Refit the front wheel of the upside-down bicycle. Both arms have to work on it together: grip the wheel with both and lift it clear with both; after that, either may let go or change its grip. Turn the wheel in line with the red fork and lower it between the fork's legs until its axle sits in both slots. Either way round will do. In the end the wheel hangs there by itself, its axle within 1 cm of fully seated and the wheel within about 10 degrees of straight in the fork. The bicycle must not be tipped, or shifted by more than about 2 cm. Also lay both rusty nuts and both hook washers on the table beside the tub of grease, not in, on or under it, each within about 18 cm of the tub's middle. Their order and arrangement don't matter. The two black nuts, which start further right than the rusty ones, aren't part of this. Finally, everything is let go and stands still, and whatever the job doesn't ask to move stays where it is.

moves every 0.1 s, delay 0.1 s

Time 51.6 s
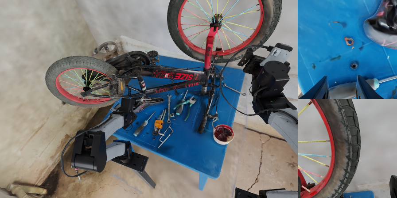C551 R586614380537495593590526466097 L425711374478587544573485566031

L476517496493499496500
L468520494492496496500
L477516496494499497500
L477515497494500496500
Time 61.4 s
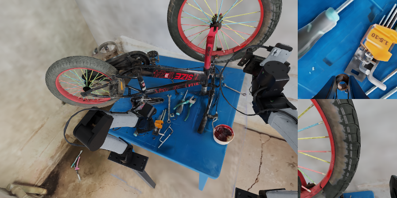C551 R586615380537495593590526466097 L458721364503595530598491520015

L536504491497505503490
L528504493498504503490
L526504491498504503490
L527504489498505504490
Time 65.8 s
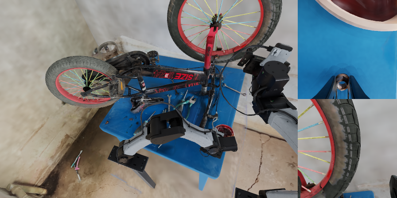C551 R586615380537495593590526466097 L541735329514596523586500448015

L498503499
hold
hold
hold
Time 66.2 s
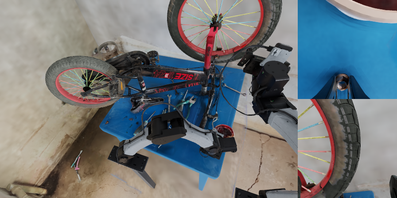C551 R586615380537495593590526466097 L541736328513597522585501447015

hold
L499500501500499500517
L500500501500499500517
L500500500500499500513
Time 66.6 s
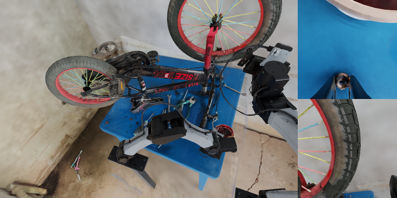C551 R586615380537495593590526466097 L541736328513597522585501447030

hold
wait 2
L500491501
L500482501
L483469508501502498506
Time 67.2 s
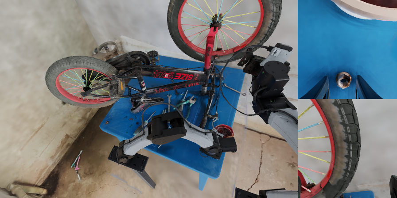C551 R586615380537495593590526466097 L540736328511597522585502447030

L468457516503504496506
L460455521503505494500
L468459525504505491500
L474470527504505490500
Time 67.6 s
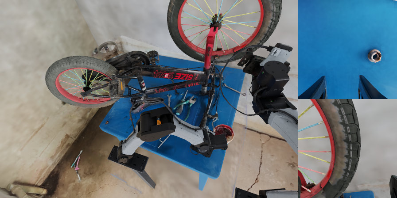C551 R586615380537495593590526466097 L526727332511597523583503445035

L481482520503505492500
L480485519503505493500
L480485520503506492500
L473484523503506492500
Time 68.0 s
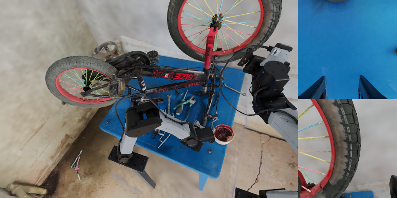C551 R586615380537495593590526466097 L516725338513596524581503442035

L481484519502505492500
L483486519502506491500
L481489519502506491500
L472491521502506492500
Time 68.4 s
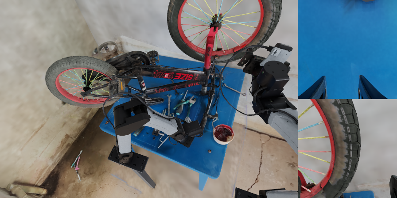C551 R586615380537495593590526466097 L505724344517596524580501439035

L481490517503506493500
L483490517503507492500
L480492518503507492500
L471494521503506492500
